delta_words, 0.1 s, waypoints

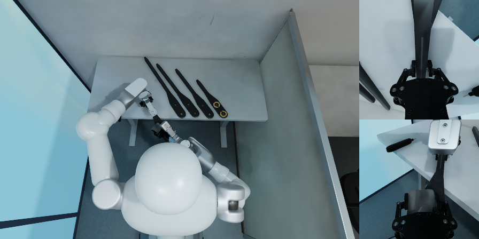R -114 1179 421, -68 40 61, 67 0 75, 58. L -187 1185 589, 4 99 13, -84 10 -54, 24. Camera 1202, 2 93 38, 100 -2 0

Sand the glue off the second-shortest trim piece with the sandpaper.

R right 3 away 31 tipaway 0 close 18 L right 0 tipaway 0 close 14
